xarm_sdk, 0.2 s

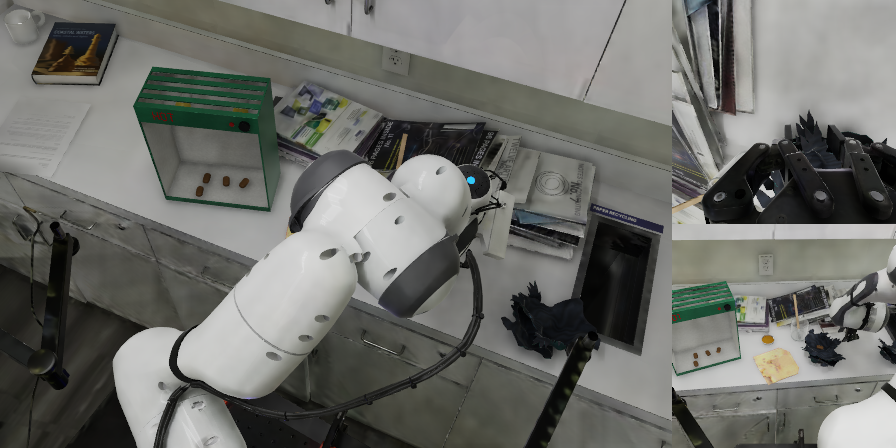R 662 -134 106, 28 8 -96, -93 -22 -29, 43. Camera -135 -285 1227, 52 28 -80, 47 -88 0
arm.set_servo_cartesian([661.5, -134.4, 105.9, -163.1, 0.7, -76.8])
arm.set_gripper_position(420)

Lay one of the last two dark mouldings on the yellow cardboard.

arm.set_servo_cartesian([637.3, -147.5, 128.7, -165.2, 1.1, -86.0])
arm.set_gripper_position(422)
